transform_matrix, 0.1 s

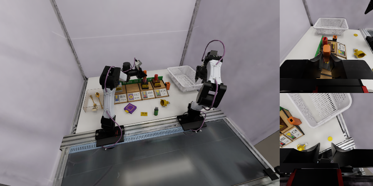R 179 -416 228, 50 -26 -82, -46 -89 0, 44. L 415 -40 185, 17 -98 -5, -99 -17 0, 20. Camera -432 176 756, 72 -14 -68, -19 -98 0
right matrix: 0.730 -0.464 0.502 0.179 -0.384 -0.886 -0.261 -0.416 0.566 -0.002 -0.825 0.228; gripper: 0.044
left matrix: 0.011 -0.985 0.171 0.415 -0.047 -0.171 -0.984 -0.040 0.999 0.002 -0.049 0.185; gripper: 0.020

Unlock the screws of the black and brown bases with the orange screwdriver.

right matrix: 0.730 -0.464 0.502 0.179 -0.384 -0.886 -0.261 -0.415 0.566 -0.002 -0.825 0.228
left matrix: 0.024 -0.870 0.493 0.428 -0.039 -0.493 -0.869 -0.034 0.999 0.002 -0.046 0.190; gripper: 0.000
